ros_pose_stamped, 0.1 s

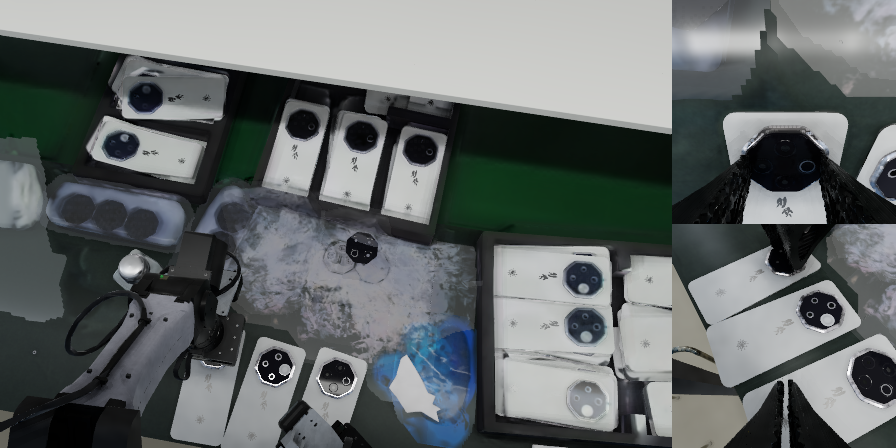R 145 55 65, 42 60 -68, 82 -57 0, 6. L 253 204 18, 0 -1 -100, -2 -100 1, 47. Camera 102 3 951, 36 5 -93, 15 -99 0
right_pose: {position: {x: 0.1452, y: 0.0551, z: 0.0648}, orientation: {x: -0.813, y: -0.424, z: -0.356, w: 0.183}}
right_gripper: {position: 0.0060}
left_pose: {position: {x: 0.2530, y: 0.2041, z: 0.0178}, orientation: {x: 1.000, y: -0.008, z: -0.002, w: 0.004}}
left_gripper: {position: 0.0470}

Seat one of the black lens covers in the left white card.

right_pose: {position: {x: 0.1451, y: 0.0550, z: 0.0646}, orientation: {x: -0.813, y: -0.424, z: -0.355, w: 0.182}}
right_gripper: {position: 0.0051}
left_pose: {position: {x: 0.2536, y: 0.2037, z: 0.0185}, orientation: {x: 1.000, y: -0.008, z: -0.002, w: 0.003}}
left_gripper: {position: 0.0576}
